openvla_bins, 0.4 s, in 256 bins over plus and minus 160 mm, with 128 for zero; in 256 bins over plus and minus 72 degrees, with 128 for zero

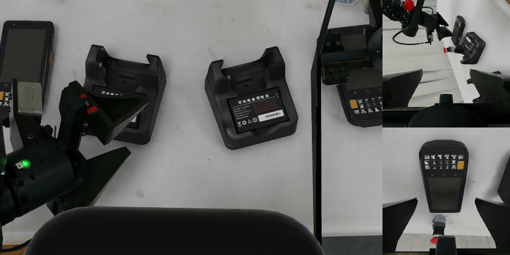R 229 -81 944, -6 10 99, -99 12 -7, 84. L -64 3 750, 73 -38 57, -26 62 74, 84. Camera 849, 0 -50 -87

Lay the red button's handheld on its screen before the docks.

128 128 127 128 128 128 255 136 124 132 123 136 127 255
